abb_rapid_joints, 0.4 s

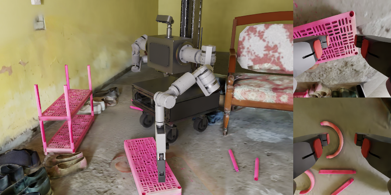R joints -122 50 -37 -103 -42 78 -30, -423 -415 103, -25 10 -96, 33 94 1, 106. L joints -3 47 39 -52 68 -63 30, 491 574 138, 1 7 -100, 59 81 6, 106. Camera 1239 1547 1042, -52 -78 -34, -83 56 0
T_ROB_R: MoveAbsJ [-121.9,49.6,-37.1,-103.2,-41.7,78.0,-29.5], vmax, fine, tool0;
T_ROB_R: g_MoveTo 106.0;
T_ROB_L: MoveAbsJ [-2.7,47.1,38.5,-51.7,68.1,-63.0,29.6], vmax, fine, tool0;
T_ROB_L: g_MoveTo 106.0;

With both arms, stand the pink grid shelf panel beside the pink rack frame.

T_ROB_R: MoveAbsJ [-121.9,49.6,-36.9,-102.7,-41.9,78.2,-29.6], vmax, fine, tool0;
T_ROB_R: g_MoveTo 105.7;
T_ROB_L: MoveAbsJ [-3.9,40.9,41.7,-52.4,64.9,-61.9,48.8], vmax, fine, tool0;
